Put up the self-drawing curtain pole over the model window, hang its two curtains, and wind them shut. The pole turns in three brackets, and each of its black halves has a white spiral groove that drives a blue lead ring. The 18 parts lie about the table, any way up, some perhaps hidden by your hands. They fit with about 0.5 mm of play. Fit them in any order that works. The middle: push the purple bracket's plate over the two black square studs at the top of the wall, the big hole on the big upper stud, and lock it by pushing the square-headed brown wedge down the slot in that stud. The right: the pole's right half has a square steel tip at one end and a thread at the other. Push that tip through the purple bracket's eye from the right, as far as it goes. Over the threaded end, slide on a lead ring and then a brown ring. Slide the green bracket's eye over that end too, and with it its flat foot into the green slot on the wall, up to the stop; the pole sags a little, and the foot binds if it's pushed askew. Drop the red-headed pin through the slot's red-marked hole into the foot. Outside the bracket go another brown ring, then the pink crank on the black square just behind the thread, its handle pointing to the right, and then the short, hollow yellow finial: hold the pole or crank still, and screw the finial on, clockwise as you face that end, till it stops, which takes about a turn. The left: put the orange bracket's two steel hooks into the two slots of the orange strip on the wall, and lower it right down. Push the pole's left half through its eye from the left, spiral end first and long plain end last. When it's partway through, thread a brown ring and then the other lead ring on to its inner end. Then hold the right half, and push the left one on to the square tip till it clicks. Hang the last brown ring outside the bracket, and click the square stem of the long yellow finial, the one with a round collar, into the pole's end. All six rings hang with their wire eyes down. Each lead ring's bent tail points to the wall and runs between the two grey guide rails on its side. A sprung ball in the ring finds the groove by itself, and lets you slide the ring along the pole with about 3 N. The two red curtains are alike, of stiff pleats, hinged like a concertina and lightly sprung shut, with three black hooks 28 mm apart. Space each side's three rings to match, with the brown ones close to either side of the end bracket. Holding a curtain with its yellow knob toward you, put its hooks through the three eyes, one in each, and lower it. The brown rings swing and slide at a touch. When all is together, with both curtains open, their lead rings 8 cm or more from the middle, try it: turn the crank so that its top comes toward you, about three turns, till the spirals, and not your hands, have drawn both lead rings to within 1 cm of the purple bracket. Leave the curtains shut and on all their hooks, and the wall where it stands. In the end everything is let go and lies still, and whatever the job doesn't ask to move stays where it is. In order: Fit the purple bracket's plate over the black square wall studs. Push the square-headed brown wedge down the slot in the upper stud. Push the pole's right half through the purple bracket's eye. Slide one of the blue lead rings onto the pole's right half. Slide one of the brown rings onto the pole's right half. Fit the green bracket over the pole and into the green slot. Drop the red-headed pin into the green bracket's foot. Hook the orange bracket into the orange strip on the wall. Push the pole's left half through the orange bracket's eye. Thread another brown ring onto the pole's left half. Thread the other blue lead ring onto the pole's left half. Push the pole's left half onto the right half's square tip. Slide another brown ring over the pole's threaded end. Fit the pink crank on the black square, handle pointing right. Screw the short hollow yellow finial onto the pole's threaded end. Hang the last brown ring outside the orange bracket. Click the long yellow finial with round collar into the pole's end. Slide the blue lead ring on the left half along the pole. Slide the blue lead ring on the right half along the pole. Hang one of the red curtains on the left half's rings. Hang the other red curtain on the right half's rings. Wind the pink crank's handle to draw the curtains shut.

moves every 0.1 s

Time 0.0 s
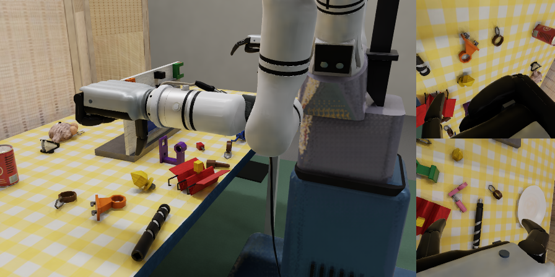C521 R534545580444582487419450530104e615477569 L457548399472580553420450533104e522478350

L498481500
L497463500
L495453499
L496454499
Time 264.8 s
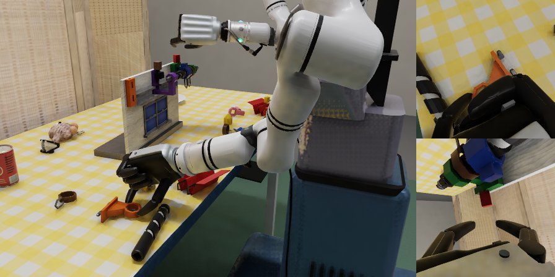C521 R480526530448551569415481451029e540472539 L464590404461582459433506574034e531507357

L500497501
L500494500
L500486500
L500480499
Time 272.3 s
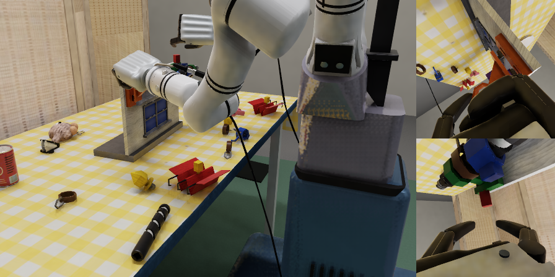C521 R480526530448551569415481451029e540472539 L466541464518552584429448548034e512496363

L498501501
L499501501
L499501501
L498501501
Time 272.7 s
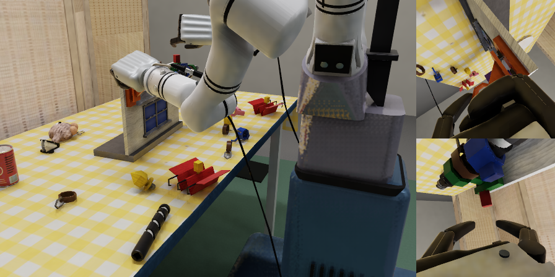C521 R480526530448551569415481451029e540472539 L465541464518552584429448548034e512496363

L499501502
hold
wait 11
L500500501
L498500501
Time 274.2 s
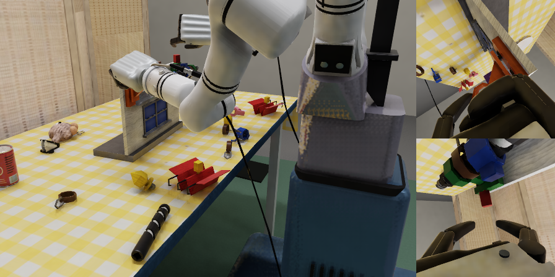C521 R480526530448551569415481451029e540472539 L464541464518552584429448547034e511496363

L497500501
L497500501
L497500501
L497500501
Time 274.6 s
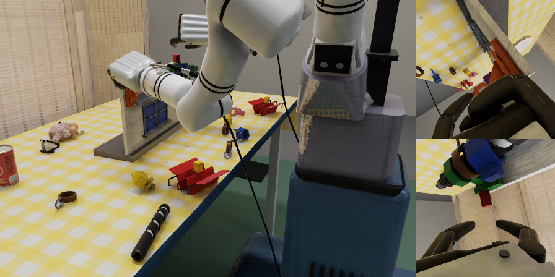C521 R480526530448551569415481451029e540472539 L463541464519552584429449548034e511496364

L498501501
L499503501
L500504500
L500505500
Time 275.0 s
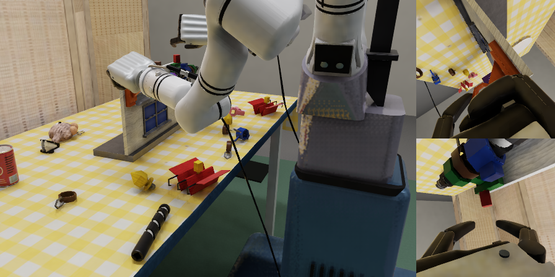C521 R480526530448551569415481451029e540472539 L463542465518552584429448547034e510497365

L501506500
L501506500
L501506500
L501506500
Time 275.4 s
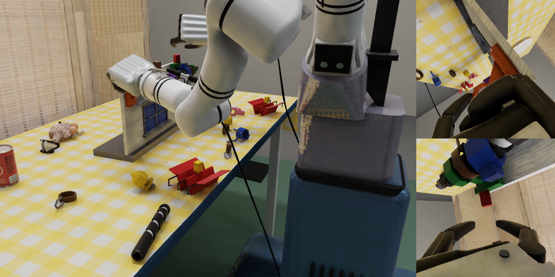C521 R480526530448551569415481451029e540472539 L463543465518551584429448547034e510498365

L501504500
L501503500
L501503500
L501503500
L501502500
L501502500
L501503500
L501503500
L501502500
L501502500
L501503500
L501503500
L501503500
L501501500500501499514
L501500500500500500506
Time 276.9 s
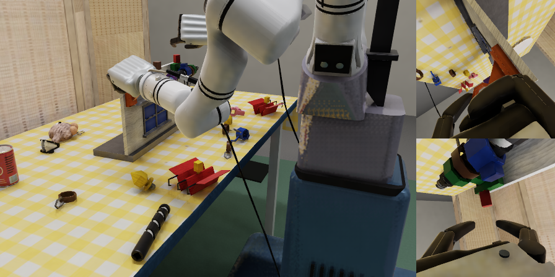C521 R480526530448551569415481451029e540472539 L463543465518551584429448547034e510498366

L500500499499500500524
L500499498500500499522
L499499497500500500512
L499500497500500500505
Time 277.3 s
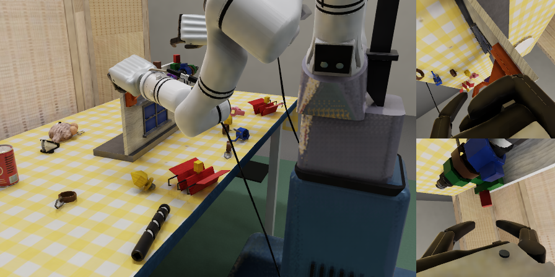C521 R480526530448551569415481451029e540472539 L463543465519552584429448548049e510498365

L499500497
L498500497
L498499498
L499499498
L499500498
L498500498
L498500497
L499500497
L499500498
L498500498
L498500498
L499500497
L499500498
L499500498
L499500498
L499500498
L499500498
L499500498
L499500498
L498497493
L497493489
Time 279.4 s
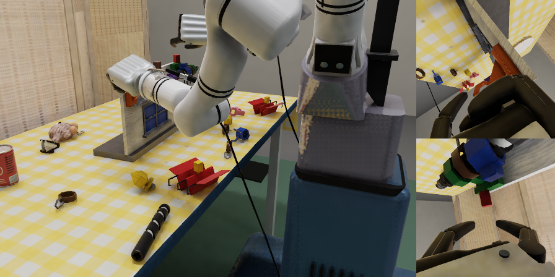C521 R480526530448551569415481451029e540472539 L463542463519551584429448548049e510496364

L495488480
L494484474
L495490482
L499497494
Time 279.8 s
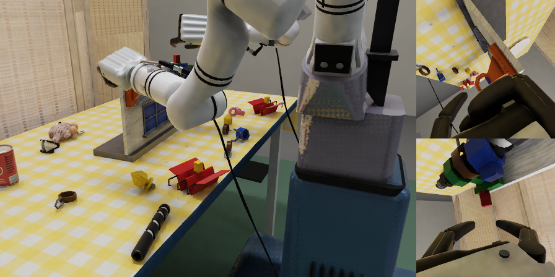C521 R480526530448551569415481451029e540472539 L461538456519551584429448548049e511490361

hold
hold
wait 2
L501508487497499499500
L502516475495498498500
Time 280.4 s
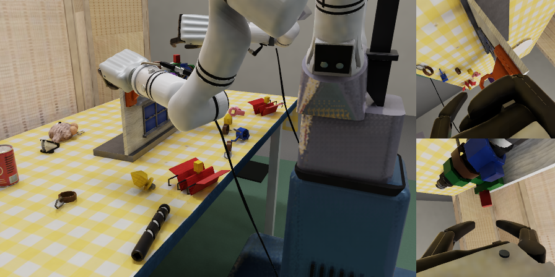C521 R480526530448551569415481451029e540472539 L462540453519553583428450549049e512490360

L502520468494497497500
L501512481496498498500
L501511481496498499496
L502515475495498498500
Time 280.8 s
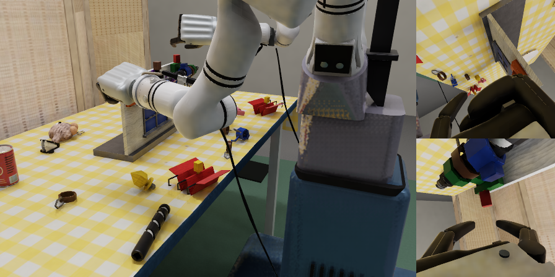C521 R480526530448551569415481451029e540472539 L463546443518558579425455550049e514488357

L502520468493497497500
L501511481495498498500
L502511481496499498500
L503515474495498498500
